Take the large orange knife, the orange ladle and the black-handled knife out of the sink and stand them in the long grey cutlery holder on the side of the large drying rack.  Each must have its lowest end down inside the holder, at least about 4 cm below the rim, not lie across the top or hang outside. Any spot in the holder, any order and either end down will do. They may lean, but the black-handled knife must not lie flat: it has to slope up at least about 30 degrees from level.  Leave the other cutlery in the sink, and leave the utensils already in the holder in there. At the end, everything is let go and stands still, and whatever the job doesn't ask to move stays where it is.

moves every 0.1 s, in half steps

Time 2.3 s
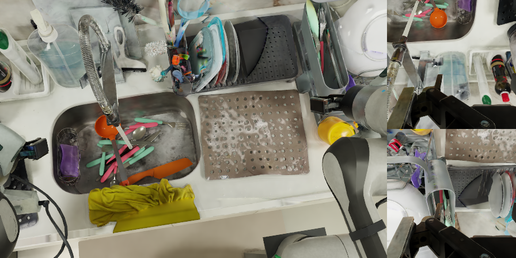C572 R583705339491588547401499483088e594664188 L406705307489587548401497483088e448665163

R508498491 L503526507496496499460
R516494481504500501500 L506550513490492500460
R526492470 L510588524484488501460
R534488460506502501500 L514614535479482502475
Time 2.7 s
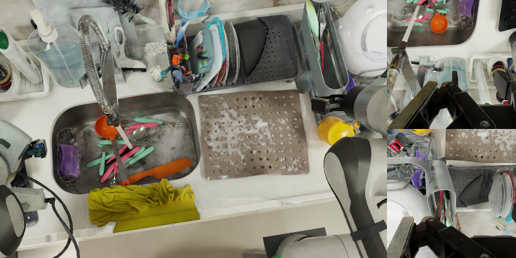C572 R584705339491588547401499483088e594664188 L407710308490588545402498481053e448663164

R540484449508502500500 L514638541473480501492
R541484445510500500500 L512652545469478500500
R542484441511500498500 L506658544467478500500
R542488441513500498500 L502662545468478498500
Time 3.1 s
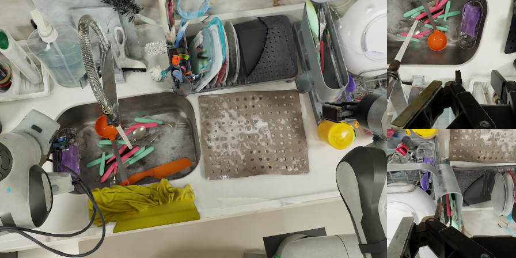C572 R589703334490587549401498484088e593669183 L411731313487594532404496473044e448652177

R540488442513500498500 L498664542470478496500
R539490444511500498500 L494666540471480494500
R537490446511500498500 L493664537471480492500
R536492450511500498500 L491662537473482491500
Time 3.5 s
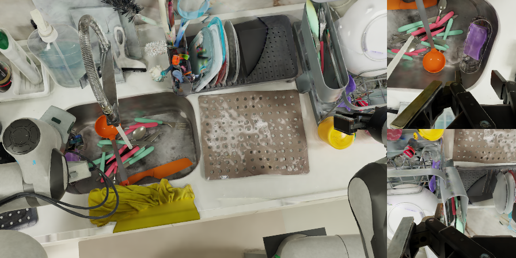C572 R594701328490585552401498485088e592678177 L412759317488598516407495464044e443640206

R528494461508500500500 L492662539474484489500
R518498471506500499500 L496662540474486485500
R510502480 L506660544477488481500
R509504483 L516656546480488478500
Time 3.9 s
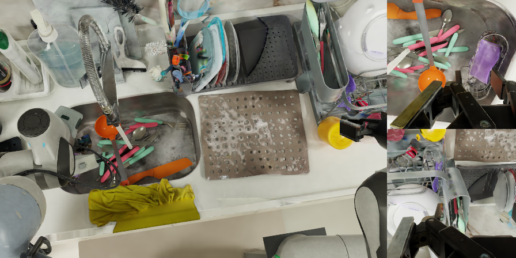C572 R596700325490584554401498485088e591682175 L412779319494600504409496460044e435638231

R509504485 L531644551483488472500
R509502485 L543632551484490468500
R507500487 L551614553488494467500
R504500489 L555600551490496469500
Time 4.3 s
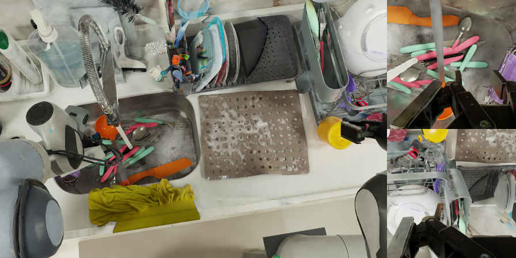C572 R597700324491583554401499485088e591684174 L419802325510599494411506454044e426646257

R502500492 L554586549493496472500
L551576542495496473500
L548568538497498475500
L543562531498498479500
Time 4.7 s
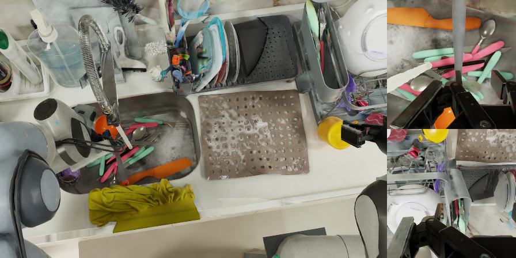C572 R597700323491583555401499485088e590686173 L426812329521597491413514452044e421654269

L534554525499498484500
R501500504 L531548520500498488500
R501500504 L519530516502498490500
R501500504 L513514515502498492500
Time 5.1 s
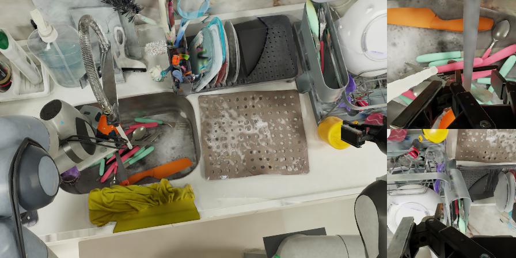C572 R597700323491583555401499485088e590686173 L430820330526596489414518451044e418660276

R501500504 L506502513503500494500
R501500504 L504496513
R501500504 L504494509
R501500504 L505496507
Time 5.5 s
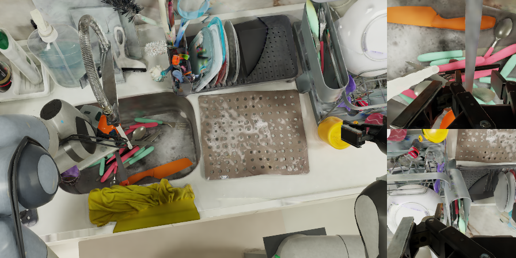C572 R597700323491583555401499485088e590686173 L431821331527596490415519452044e417661276

R501500504 L503496505
R501500504 L502498502
R501498504
R502498502
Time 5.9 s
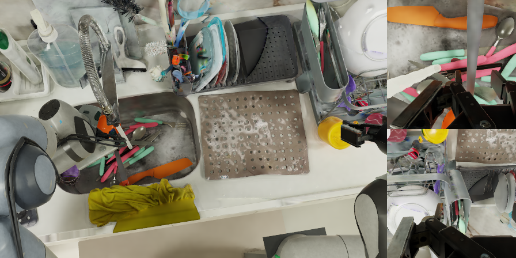C572 R597701323491583555401499485088e590686173 L431821332528595491415521452044e416661276

R502496502
R502494502
R502494502
R502494502
